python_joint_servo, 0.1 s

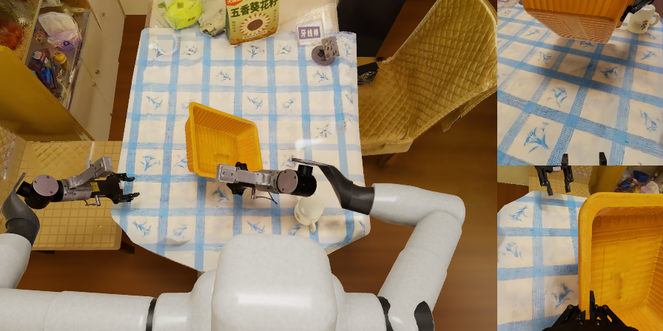R joints 61 38 -86 -113 45 37 5, 366 89 160, 28 70 -66, 96 -14 26, 4. L joints -43 85 77 -80 -48 -13 -55, 360 376 92, 26 -66 -70, -93 -36 -1, 45. Camera 33 38 1174, 34 -1 -94, -1 -100 1
right.servo_j([1.069, 0.655, -1.506, -1.974, 0.789, 0.643, 0.089])
right.gripper.move(0.004)
left.servo_j([-0.758, 1.476, 1.343, -1.398, -0.830, -0.231, -0.961])
left.gripper.move(0.045)

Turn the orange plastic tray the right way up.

right.servo_j([1.167, 0.620, -1.619, -1.988, 0.641, 0.706, 0.153])
right.gripper.move(0.000)
left.gripper.move(0.044)
